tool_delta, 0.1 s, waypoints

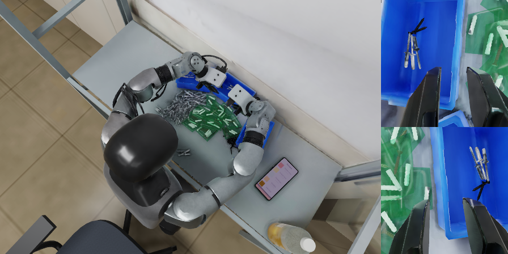R 175 806 350, -30 80 52, 68 -21 70, 24. L 108 807 406, 61 76 -24, -57 21 -79, 20. Camera 881, 0 95 30, 100 0 0

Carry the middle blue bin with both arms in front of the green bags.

R489500518500500500501 L489503518500500501507
